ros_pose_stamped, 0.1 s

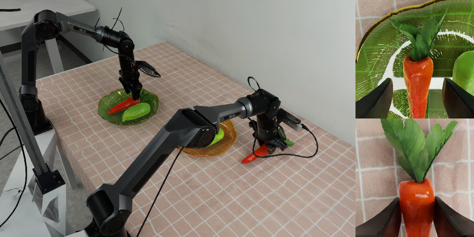R 569 -336 30, 28 -2 -96, -7 -100 0, 34. L 355 186 60, 2 0 -100, -4 -100 0, 55. Camera -119 -715 723, 49 62 -62, 79 -62 0
right_pose: {position: {x: 0.5691, y: -0.3357, z: 0.0298}, orientation: {x: 0.989, y: -0.035, z: 0.142, w: 0.006}}
right_gripper: {position: 0.0339}
left_pose: {position: {x: 0.3546, y: 0.1857, z: 0.0604}, orientation: {x: 1.000, y: -0.018, z: 0.009, w: 0.001}}
left_gripper: {position: 0.0546}

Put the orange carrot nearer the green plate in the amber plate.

right_pose: {position: {x: 0.5591, y: -0.3189, z: 0.0777}, orientation: {x: 0.988, y: -0.035, z: 0.154, w: 0.005}}
right_gripper: {position: 0.0000}
left_pose: {position: {x: 0.3192, y: 0.1945, z: 0.1136}, orientation: {x: 0.997, y: -0.034, z: 0.061, w: 0.012}}
left_gripper: {position: 0.0789}
